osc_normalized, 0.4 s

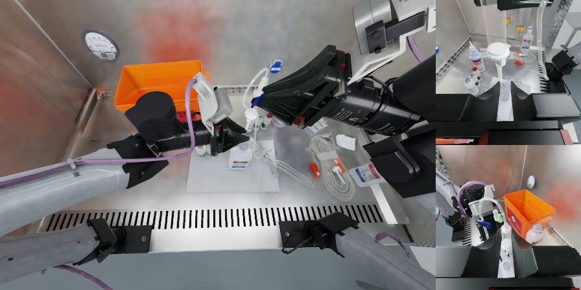R 244 -87 360, 35 93 7, 93 -35 -1, 17. L 236 -75 240, 18 -98 -4, -98 -18 3, 20. Camera 52 -4 559, 44 -2 -90, -3 -100 0

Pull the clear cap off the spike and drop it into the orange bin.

[0.004, -0.002, -0.002, -0.004, 0.003, -0.005, 1.00, 0.005, -0.010, 0.004, 0.003, 0.004, -0.002, 0.98]
